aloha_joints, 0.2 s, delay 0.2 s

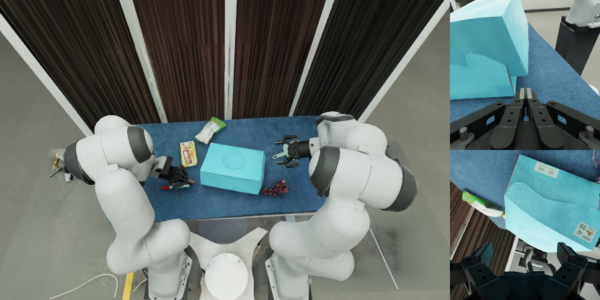R joints -23 5 3 -141 64 109 -27, 446 -215 198, 14 85 -50, -96 0 -27, 85. L joints 23 24 -4 -141 -54 111 120, 354 191 66, -15 -87 -47, -99 17 0, 1. Camera -149 8 1164, 53 2 -85, 2 -100 0
[0.401, 0.411, -0.069, -2.460, -0.943, 1.935, 2.086, 0.01, -0.409, 0.081, 0.046, -2.468, 1.109, 1.902, -0.477, 1.00]

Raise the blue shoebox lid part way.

[0.358, 0.429, -0.092, -2.486, -1.009, 1.978, 2.109, 0.00, -0.409, 0.081, 0.046, -2.468, 1.109, 1.902, -0.477, 1.00]
